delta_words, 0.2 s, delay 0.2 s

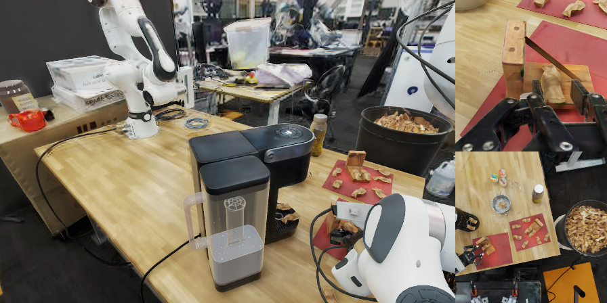R 324 504 423, 24 53 81, 97 -4 -25, 38. Camera 542, -1 50 87, 100 2 0

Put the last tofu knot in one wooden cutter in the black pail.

R left 1 up 3 near 1 tipaway 0 open 1
